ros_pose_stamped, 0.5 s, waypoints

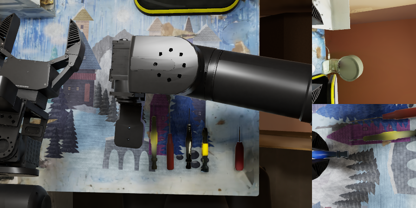R 360 83 30, 0 2 -100, 16 99 2, 14. L 476 211 224, 95 -20 -26, -20 -98 1, 94. Camera 305 -17 853, 0 9 -100, -9 -99 -9
right_pose: {position: {x: 0.3604, y: 0.0828, z: 0.0299}, orientation: {x: 0.080, y: 0.997, z: 0.011, w: 0.000}}
right_gripper: {position: 0.0140}
left_pose: {position: {x: 0.4760, y: 0.2107, z: 0.2244}, orientation: {x: 0.789, y: -0.076, z: 0.606, w: 0.067}}
left_gripper: {position: 0.0944}

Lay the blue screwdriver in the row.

right_pose: {position: {x: 0.3319, y: 0.0535, z: 0.0500}, orientation: {x: 0.072, y: 0.997, z: 0.008, w: 0.000}}
right_gripper: {position: 0.0000}
